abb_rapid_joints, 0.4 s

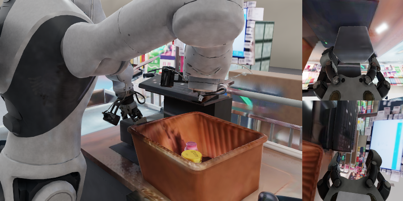R joints -84 21 72 -131 -84 14 -4, 429 -203 314, 73 64 -24, 23 10 97, 82. L joints -36 -88 46 -114 71 -39 -19, 328 37 91, 26 0 -97, -1 100 -1, 95. Camera -317 -750 483, 66 70 -27, 72 -69 -1
T_ROB_R: MoveAbsJ [-83.8,20.5,71.7,-130.9,-84.1,14.0,-4.2], vmax, fine, tool0;
T_ROB_R: g_MoveTo 82.5;
T_ROB_L: MoveAbsJ [-36.2,-87.9,45.8,-114.1,71.0,-38.8,-18.6], vmax, fine, tool0;
T_ROB_L: g_MoveTo 94.6;

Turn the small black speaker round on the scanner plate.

T_ROB_R: g_MoveTo 83.2;
T_ROB_L: MoveAbsJ [-35.8,-87.6,45.1,-114.9,48.7,-35.9,-33.5], vmax, fine, tool0;
T_ROB_L: g_MoveTo 53.7;
